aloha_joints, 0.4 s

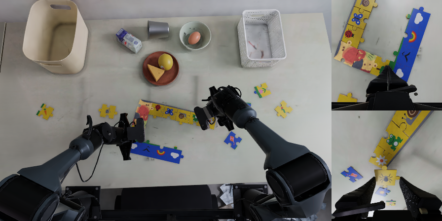R joints 25 110 -64 -12 52 -79, 318 -200 45, 5 -17 -98, 94 35 -1, 61. L joints -25 103 -38 -44 27 98, 228 119 15, 5 -35 -94, -100 -9 -1, 0. Camera 156 7 834, 21 -1 -98, -1 -100 0
[-0.440, 1.791, -0.659, -0.761, 0.472, 1.704, 0.00, 0.428, 1.918, -1.125, -0.206, 0.913, -1.381, 0.61]

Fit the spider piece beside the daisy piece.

[-0.442, 1.803, -0.661, -0.735, 0.479, 1.686, 0.00, 0.522, 1.825, -0.964, -0.233, 0.785, -1.631, 0.59]
